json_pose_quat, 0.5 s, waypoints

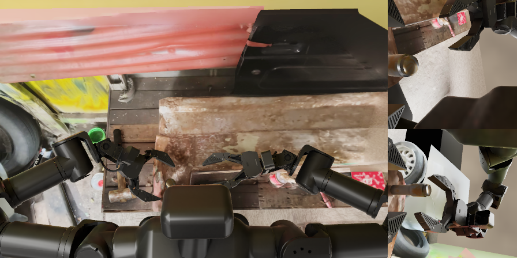R 214 -47 300, -16 97 -21, 98 17 5, 65. L 191 70 272, -35 -81 -48, -91 40 -2, 108. Camera 11 1 1297, 34 -1 -94, -3 -100 0
{"right": {"position": [0.214, -0.047, 0.300], "rotation": [0.467, -0.487, -0.606, -0.421], "gripper": 0.065}, "left": {"position": [0.191, 0.070, 0.272], "rotation": [0.424, 0.466, -0.722, 0.284], "gripper": 0.108}}

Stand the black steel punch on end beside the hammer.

{"right": {"position": [0.214, -0.048, 0.300], "rotation": [0.466, -0.488, -0.606, -0.421]}, "left": {"gripper": 0.062}}
